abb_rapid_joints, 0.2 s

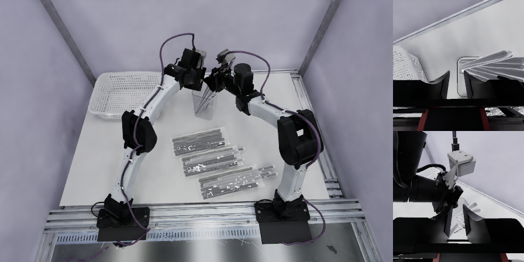R joints 21 106 74 23 -20 2, 499 -51 242, 75 65 -12, 65 -76 -9, 25. L joints -31 140 143 -49 -7 -6, 529 6 169, 65 -25 -71, -36 -93 -1, 38. Camera -186 -9 937, 52 2 -85, -3 -100 -4
T_ROB_R: MoveAbsJ [20.7,105.6,74.4,22.9,-19.9,2.0], vmax, fine, tool0;
T_ROB_R: g_MoveTo 25.4;
T_ROB_L: MoveAbsJ [-31.4,139.9,142.9,-49.3,-7.3,-6.0], vmax, fine, tool0;
T_ROB_L: g_MoveTo 38.0;

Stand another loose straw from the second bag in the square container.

T_ROB_R: MoveAbsJ [19.6,96.3,75.6,11.5,-19.9,3.3], vmax, fine, tool0;
T_ROB_R: g_MoveTo 26.4;
T_ROB_L: MoveAbsJ [-31.4,139.7,142.2,-48.9,-6.8,-6.0], vmax, fine, tool0;
T_ROB_L: g_MoveTo 39.8;
